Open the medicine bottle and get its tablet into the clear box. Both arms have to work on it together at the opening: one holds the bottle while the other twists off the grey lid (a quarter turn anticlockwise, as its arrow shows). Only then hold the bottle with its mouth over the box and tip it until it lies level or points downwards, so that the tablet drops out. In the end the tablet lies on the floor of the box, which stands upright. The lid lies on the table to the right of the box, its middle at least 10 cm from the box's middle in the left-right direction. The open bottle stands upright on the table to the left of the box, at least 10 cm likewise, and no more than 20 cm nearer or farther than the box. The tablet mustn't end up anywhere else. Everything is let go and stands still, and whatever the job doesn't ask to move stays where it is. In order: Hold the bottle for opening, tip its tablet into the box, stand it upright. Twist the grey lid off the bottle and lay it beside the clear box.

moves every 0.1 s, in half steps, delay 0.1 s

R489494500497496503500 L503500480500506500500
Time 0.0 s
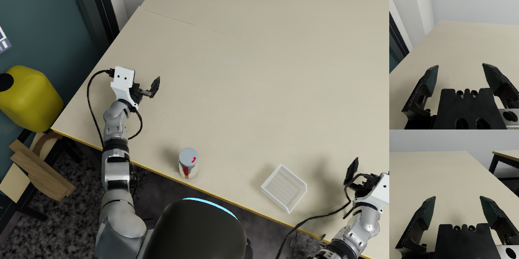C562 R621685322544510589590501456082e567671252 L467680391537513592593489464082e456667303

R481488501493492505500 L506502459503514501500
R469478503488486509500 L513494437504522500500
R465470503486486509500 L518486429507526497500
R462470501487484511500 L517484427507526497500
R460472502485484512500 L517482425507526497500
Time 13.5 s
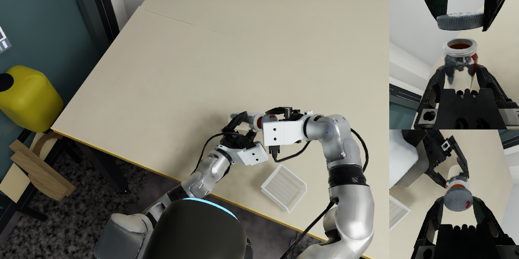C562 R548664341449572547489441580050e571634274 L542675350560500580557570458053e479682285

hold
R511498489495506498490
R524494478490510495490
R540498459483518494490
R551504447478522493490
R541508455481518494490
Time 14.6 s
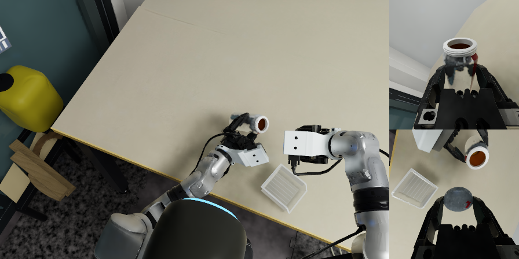C562 R565665326466585541507459591050e578629261 L543676349564503577551573455053e478682286

R547526455480520493490 L513502484504516518490
R546534453478520493490 L515504484504516518490
R551540449478522491490 L513506482505518519490
R549536454480522493490 L511504485504516518490
R548540452478522491490 L513504484504516518490
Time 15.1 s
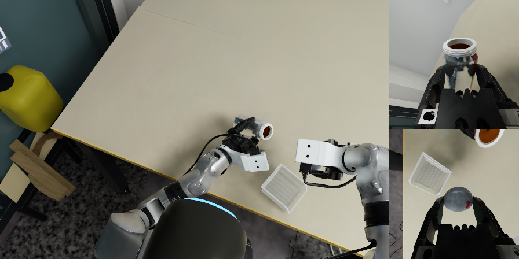C562 R575670317476591534520470593050e580628256 L546677345573511568533581451053e476681289

R553546448475522490490 L513504484505518519490
R549542454478520491490 L508506488505516519490
R549546454478522491490 L510506486505516519490
R554552450477526489490 L513506484505518519490
R551546453479524491490 L512504487504516518490
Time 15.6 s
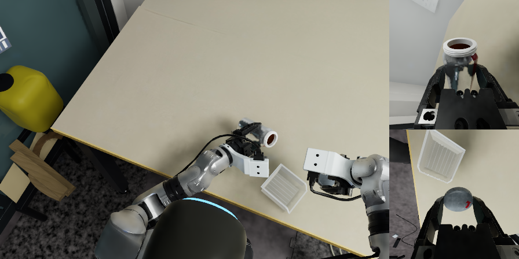C562 R584678308485596523533483593050e580629253 L549679341579520558515585450053e475679293

R548550456479522491490 L510506488504516518490
R550560456477524489490 L510508488505518519490
R545556460477522489490 L509508490504514518490
R538562464477522489490 L509510490503514518490
R534566466477524489490 L509510490503514518490
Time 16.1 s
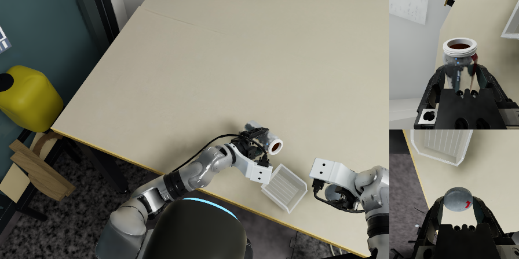C562 R592689300493599510548494588050e581632254 L553680337583531546495588452053e475676297

R532564467479522491490 L507508491504514518490
R526554473484518491490 L504508494504512516490
R520546480486514492490 L503506497502510512490
R517542483488510492490 L502504499502506510490
R517536483489508493490 L501504502501504508490
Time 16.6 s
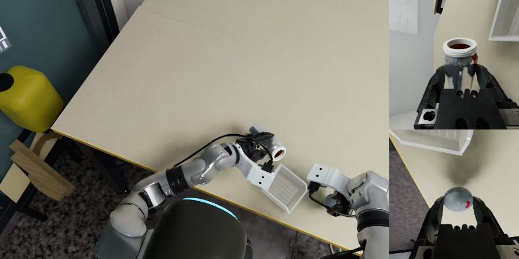C562 R594699298497600503556499583050e580636257 L555681334584537540482588455053e475674299

R514530482492506495490 L498502505500502506490
R513526484492506495490 L498502507500502504490
R511524485492504495490 L498500507
R510524486494502496490 L496500508501500502490
R511524483494502496490 L496500508
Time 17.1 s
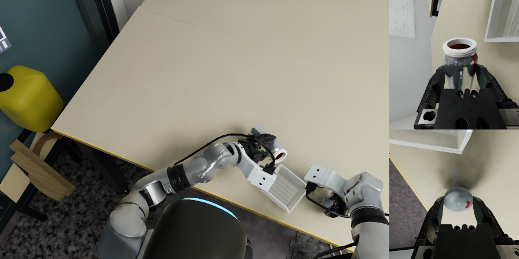C562 R595703298498600501559501581050e579639259 L555682334584540537477587456053e476673300

R510522486494500496490 L496498508501500502490
R510516486495500498490 L497496510
R510512486495500498490 L497496510
R509510484494502496490 L496498508
R508508486494502496490 L498498505
